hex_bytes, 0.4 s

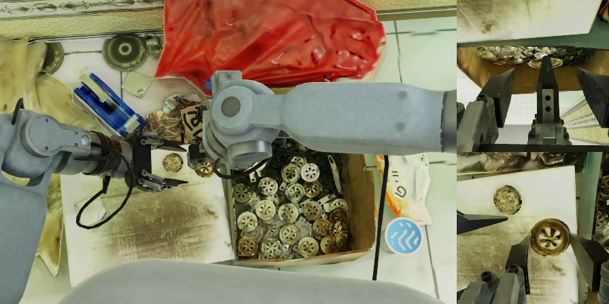R -40 1016 232, -21 98 -2, 97 21 9, 38. L -80 994 226, 70 72 5, -7 -1 100, 56. Camera 1178, 0 97 25, 100 0 0

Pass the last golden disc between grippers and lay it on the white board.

7FE7D480B80C7F782FB217F57FE80E800800800778
